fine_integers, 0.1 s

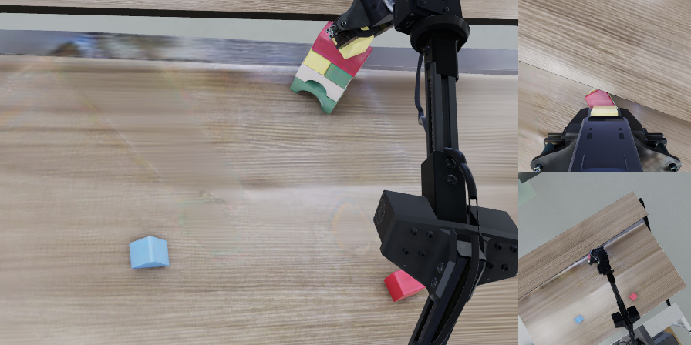R 467 -75 145, 26 8 -96, 35 -94 1, 29. Camera 10 249 779, 40 -26 -88, -13 -96 23
46739,-7532,14489,-30272,-5474,-4172,2854

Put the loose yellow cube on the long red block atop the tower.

46727,-7526,14452,-30284,-5399,-4134,5106
